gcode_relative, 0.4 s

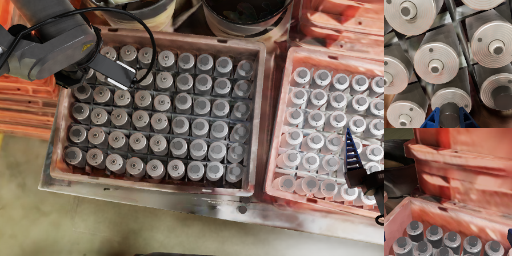R 339 -318 229, 93 25 -27, 27 -96 2, 101. L 450 224 104, 6 5 -100, -94 34 -4, 14. Camera 180 -12 1020, 17 1 -98, 7 -100 0

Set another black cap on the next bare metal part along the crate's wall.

T2 G91 G1 X-0.4 Y0.4 Z-4.2 A0.0 B0.0 C0.0 S0.0
